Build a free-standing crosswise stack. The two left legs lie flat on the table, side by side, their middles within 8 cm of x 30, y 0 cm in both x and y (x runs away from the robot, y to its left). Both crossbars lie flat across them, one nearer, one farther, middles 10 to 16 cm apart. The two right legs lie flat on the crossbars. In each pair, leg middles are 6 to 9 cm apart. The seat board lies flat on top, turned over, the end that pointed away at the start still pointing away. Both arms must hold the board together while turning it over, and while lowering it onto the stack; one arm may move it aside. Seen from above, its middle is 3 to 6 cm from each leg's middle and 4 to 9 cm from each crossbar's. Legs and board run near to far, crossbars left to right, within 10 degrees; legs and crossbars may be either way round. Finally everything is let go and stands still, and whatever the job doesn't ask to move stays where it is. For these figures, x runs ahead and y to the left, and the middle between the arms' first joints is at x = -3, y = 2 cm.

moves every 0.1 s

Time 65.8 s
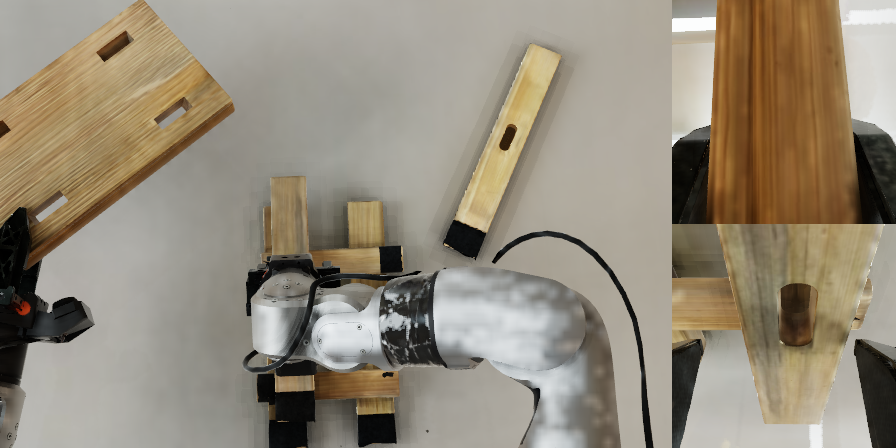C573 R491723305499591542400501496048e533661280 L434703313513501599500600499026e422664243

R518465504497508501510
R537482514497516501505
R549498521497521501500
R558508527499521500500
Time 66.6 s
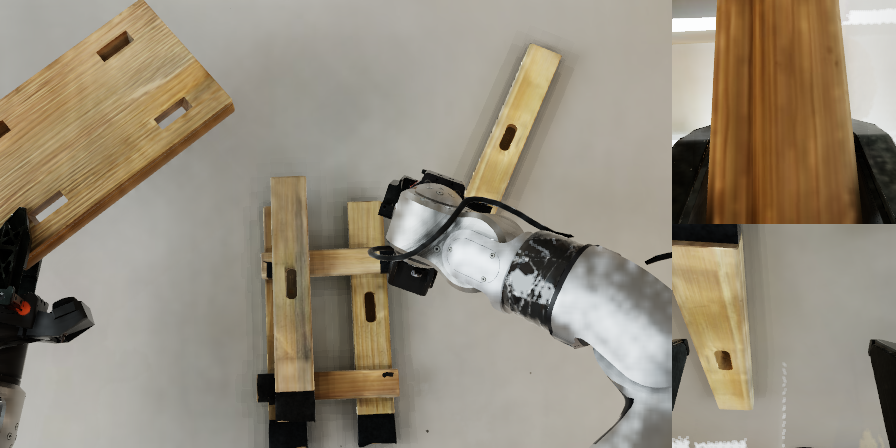C573 R526720323516590541406500535057e551658277 L434703313513501599500600499026e422664243

R544506525506507497500
R533503518505505497500
R526502514504504498500
R515500508
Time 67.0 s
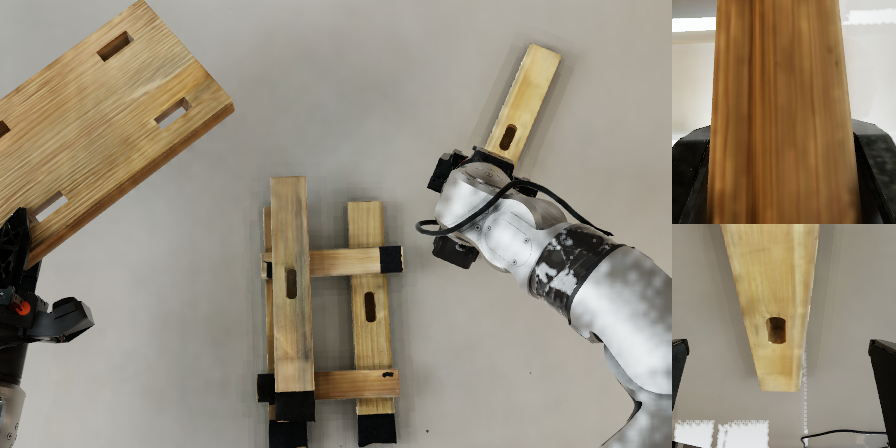C573 R537722329520587545409500541057e553660276 L434703313513501599500600499026e422664243

R508499504
R504499502
R503499502
R502499501
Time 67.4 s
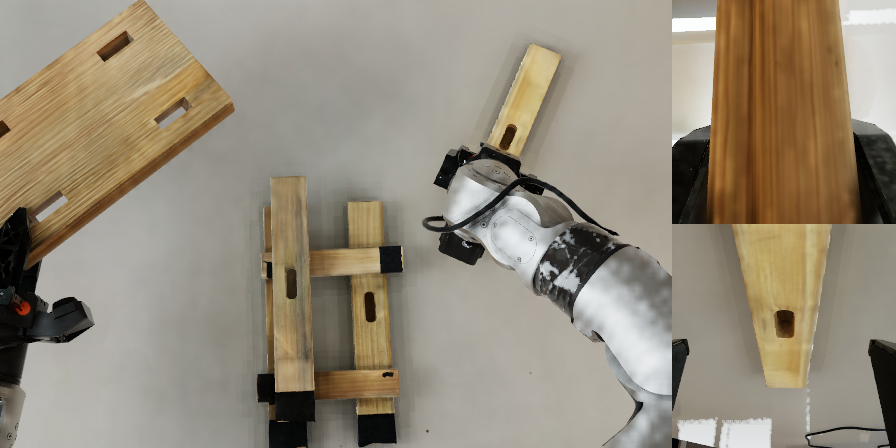C573 R538722330521587545409500541057e553660276 L434703313513501599500600499026e422664243

R502499501
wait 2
R503510507500499500500
R506521514
R507527515
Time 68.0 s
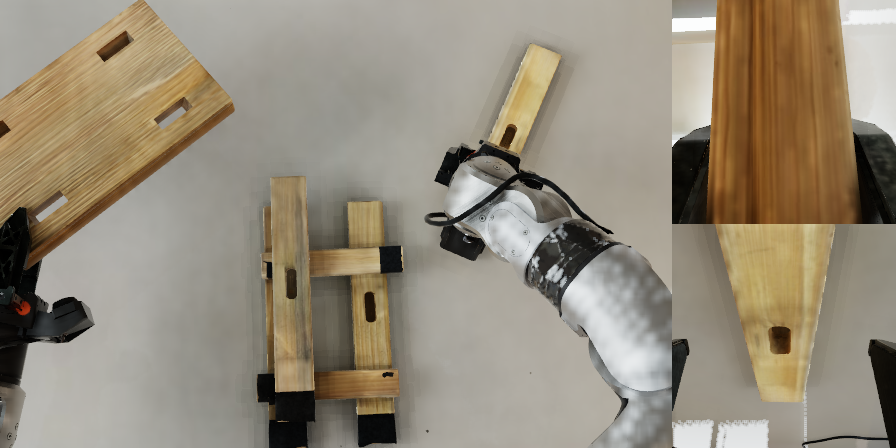C573 R538725332520587545408500540057e551663277 L434703313513501599500600499026e422664243

R508526513
R507521508
R506519505
R504510502501500499460
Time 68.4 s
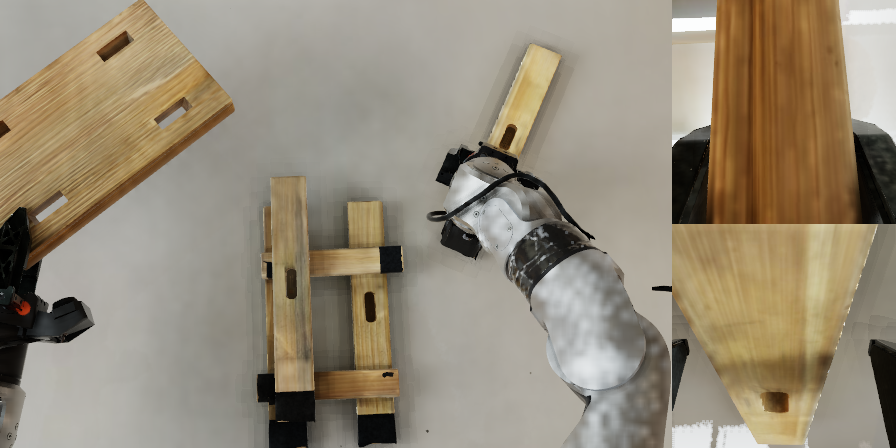C573 R539735335520587545408500540050e546670278 L434703313513501599500600499026e422664243

R503504501500499499460
R502500501500500499460
R501501500500500499465
R501501500500500499465
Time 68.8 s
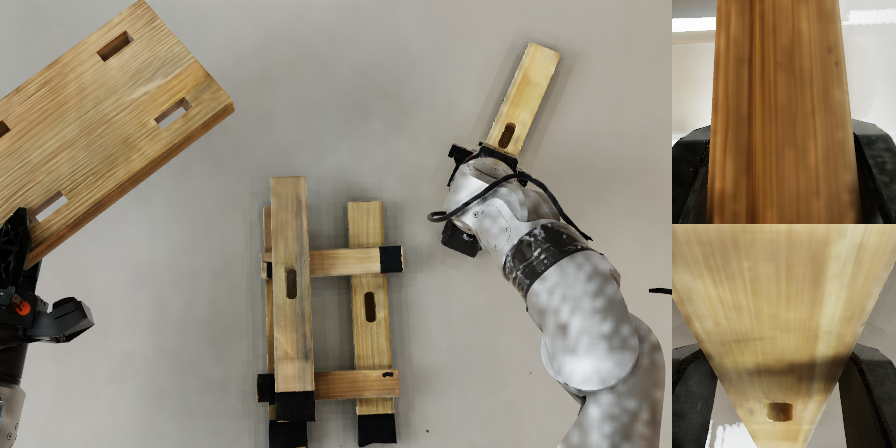C573 R539735335520587545408500540035e546670278 L434703313513501599500600499026e422664243

R501500500500500500465
R501487500
R501473499
R495459496500498500490
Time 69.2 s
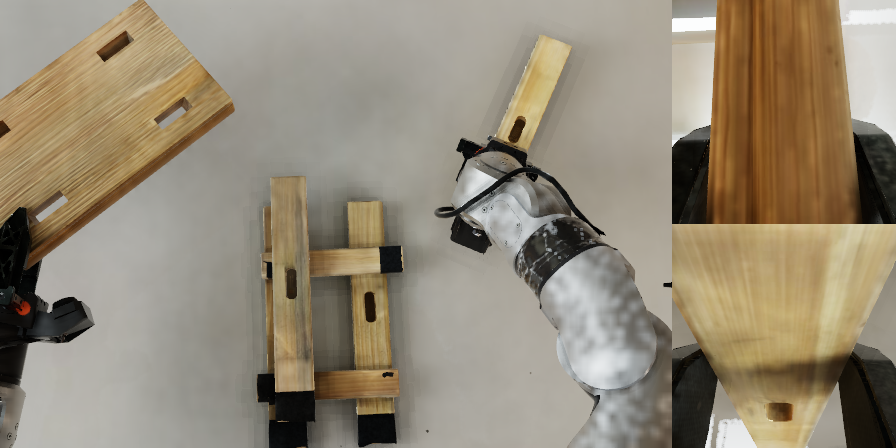C573 R542729335522586546408502540035e548666277 L434703313513501599500600499026e422664243

R486454492500497502490
R467470472499490502490
R453487455499485502490
R441497445500480502490
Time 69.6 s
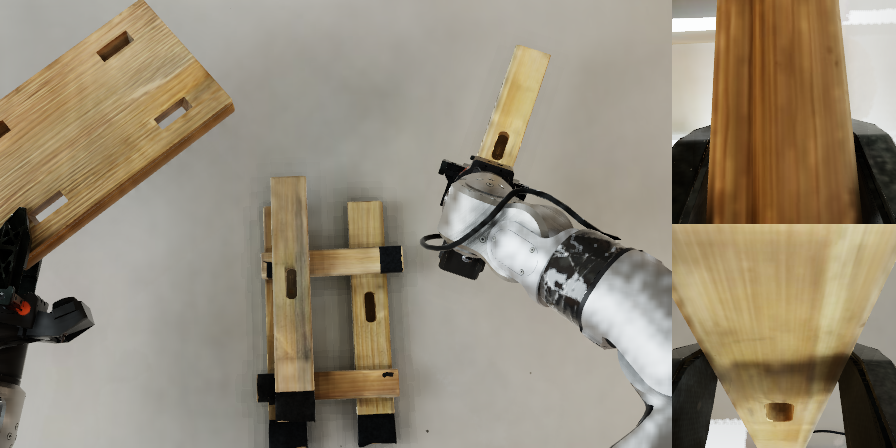C573 R533721324517587545405503530035e555658276 L434703313513501599500600499026e422664243

R439495445502479502490
R442493447502480503490
R445493448502480503490
R451495454502483502490e487512507
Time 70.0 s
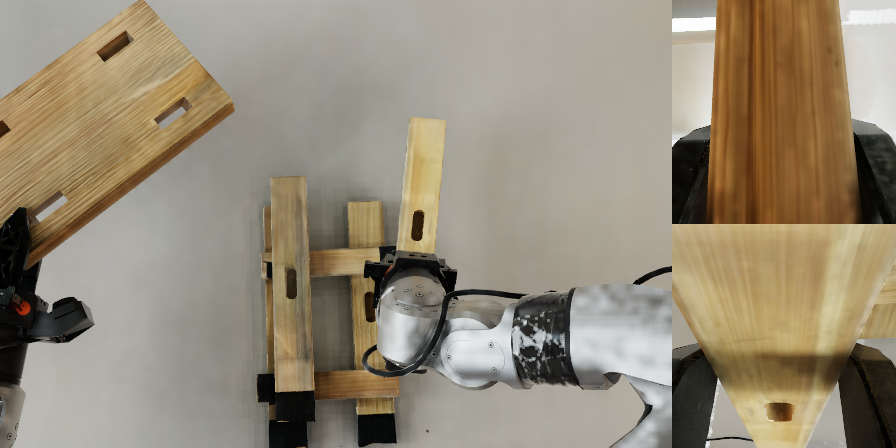C573 R518721306507588548400503510035e555658276 L434703313513501599500600499026e422664243

R458497460502485502490e483514508
R472503476502491503490
R483508488502495503490
R494508495
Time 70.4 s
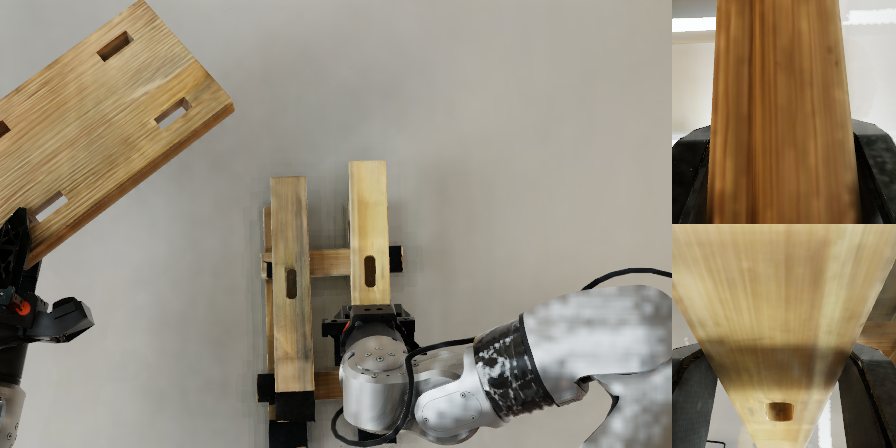C573 R508723296499587549400501496035e550663278 L434703313513501599500600499026e422664243

R496503498
R497499500
R496499499
R496499499
R496499499
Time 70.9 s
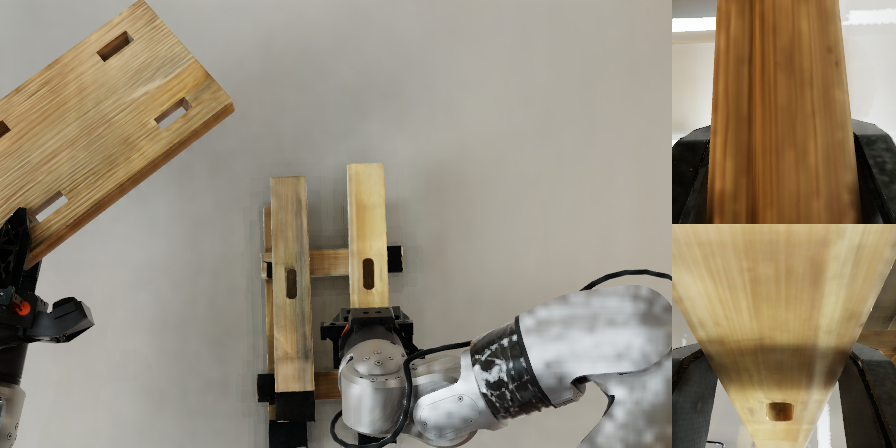C573 R508723296499587550400501496035e549664278 L434703313513501599500600499026e422664243

R497499499
R497499499
R498499499
R499499499
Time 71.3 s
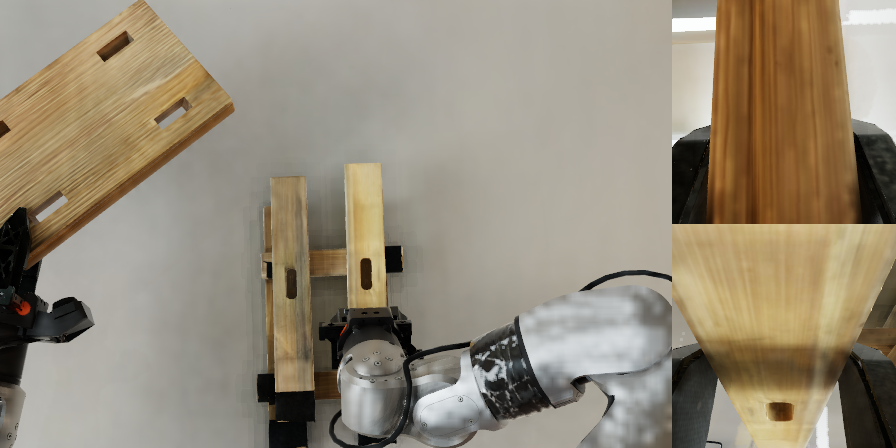C573 R507723295498587550400501496035e549664278 L434703313513501599500600499026e422664243

hold
hold
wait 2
R500504500
R500508499
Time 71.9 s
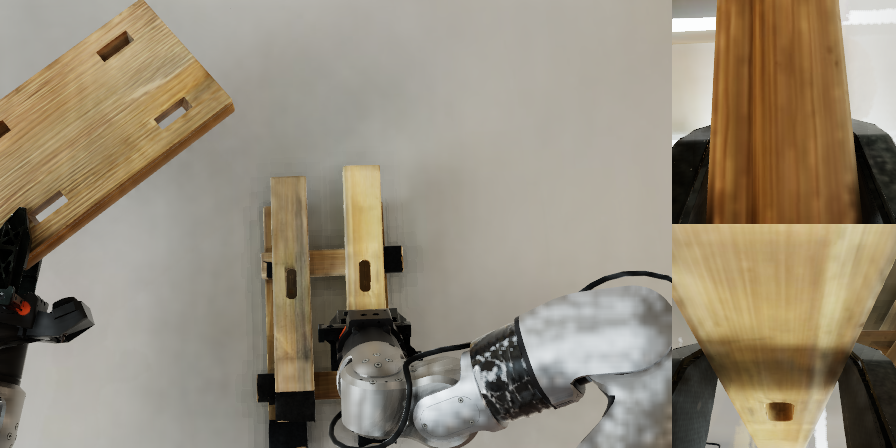C573 R507724295498587550400500496035e549664278 L434703313513501599500600499026e422664243

R500511500
R501511500
R501507501500500499515
R501503501500500499515
